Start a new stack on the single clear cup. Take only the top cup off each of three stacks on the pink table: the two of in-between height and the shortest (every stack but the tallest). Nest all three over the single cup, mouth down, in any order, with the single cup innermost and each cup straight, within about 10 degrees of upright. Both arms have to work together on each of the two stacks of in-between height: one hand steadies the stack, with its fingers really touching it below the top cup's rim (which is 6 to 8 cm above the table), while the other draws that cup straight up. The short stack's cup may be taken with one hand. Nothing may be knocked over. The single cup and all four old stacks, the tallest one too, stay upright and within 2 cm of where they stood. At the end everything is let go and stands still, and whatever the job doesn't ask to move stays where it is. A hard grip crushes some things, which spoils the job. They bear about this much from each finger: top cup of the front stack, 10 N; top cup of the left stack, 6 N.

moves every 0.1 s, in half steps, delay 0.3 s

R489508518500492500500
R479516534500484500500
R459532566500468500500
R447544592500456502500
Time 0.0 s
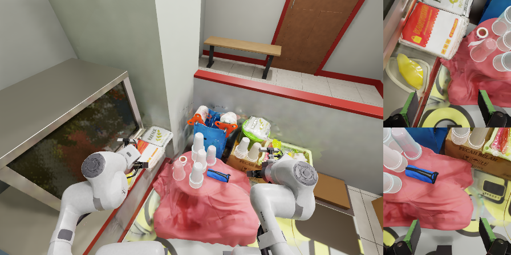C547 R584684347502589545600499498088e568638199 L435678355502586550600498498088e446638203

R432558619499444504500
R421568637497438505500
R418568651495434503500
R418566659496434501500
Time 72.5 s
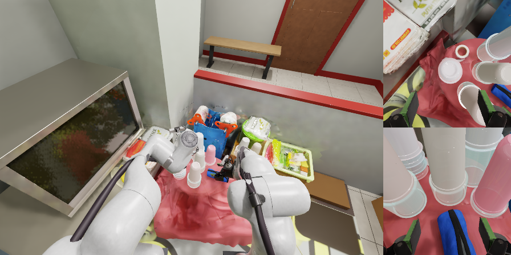C547 R540752391432557547556499583088e556621296 L485695386481588543594503535087e450612250

hold
hold
hold
hold
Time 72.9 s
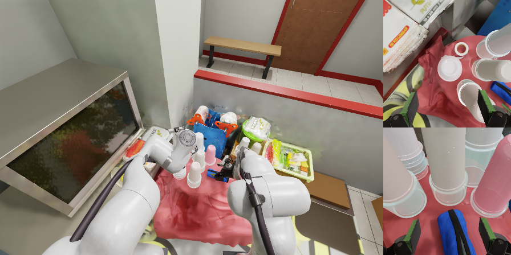C547 R540752391432557547556499583088e556621296 L484696385484590541594502534087e450612250

L501500502
L501502504
hold
hold
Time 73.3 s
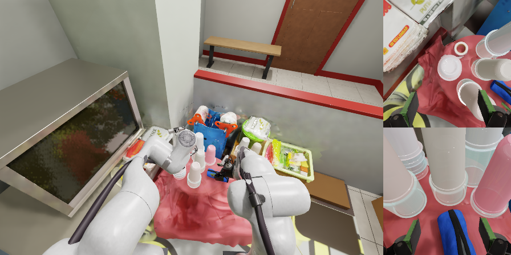C547 R540752391432557547556499583088e556621296 L485696385484589542594501533087e450612249

hold
hold
hold
hold
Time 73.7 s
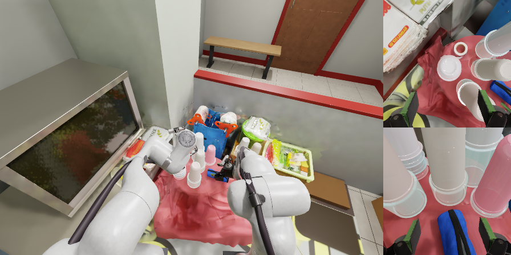C547 R540752391432557547556499583088e556621296 L485696385484589542594501533087e450612249

hold
hold
hold
hold
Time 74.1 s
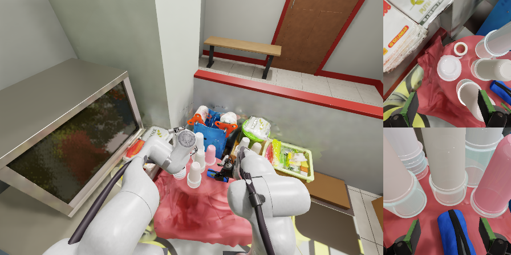C547 R540752391432557547556499583088e556621296 L485696385484589542594501533087e450612249

hold
hold
hold
hold
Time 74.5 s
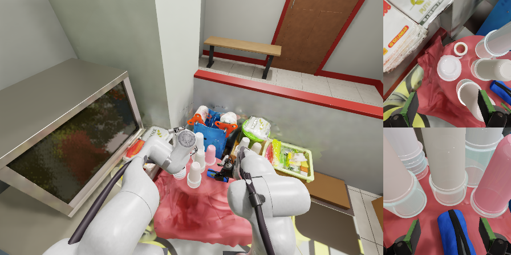C547 R540752391432557547556499583088e556621296 L485696385484589542594501533087e450612249

done
